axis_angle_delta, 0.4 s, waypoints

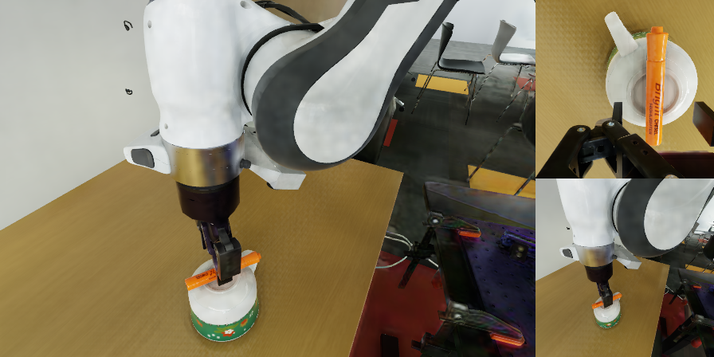R 569 145 130, 2 1 -100, -67 74 0, 64. Camera 424 400 493, 21 -78 -59, -96 -27 2

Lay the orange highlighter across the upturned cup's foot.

position: -0.5 -0.4 6.2; rotation: -0.34 0.57 0.75 1.8; gripper: 8.5
